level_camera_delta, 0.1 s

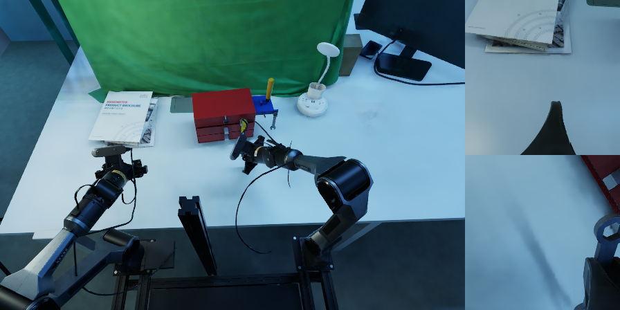R 51 829 530, -35 78 51, 42 -36 83, 12. L -331 724 426, -10 65 76, 99 1 13, 60. Camera 914, 0 84 54, 100 0 0

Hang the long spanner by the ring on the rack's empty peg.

R536467523511532526488 L500498500500500500501
